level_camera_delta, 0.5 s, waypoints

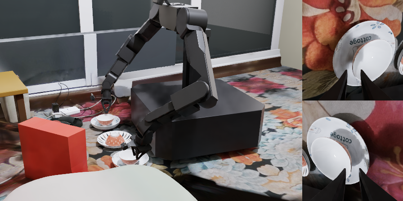R -284 824 2049, 0 93 -37, -8 37 93, 25. L -69 816 1462, -25 94 25, -51 -35 78, 24. Base. Camera 895, 0 34 94, 100 0 0

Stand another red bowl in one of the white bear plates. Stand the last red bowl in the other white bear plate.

R496408516500500501566 L507408490502501502566 B500500500
